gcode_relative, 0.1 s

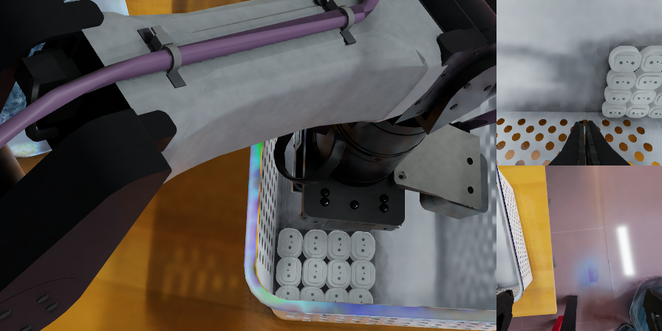R 273 -270 300, 45 1 -89, 2 -100 0, 90. L 272 13 56, -4 17 -98, -97 -24 0, 1. Camera 25 -6 770, 33 10 -94, 29 -96 0

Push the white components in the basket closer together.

T2 G91 G1 X2.0 Y-2.1 Z11.8 A-1.3 B-0.3 C0.2 S41.1
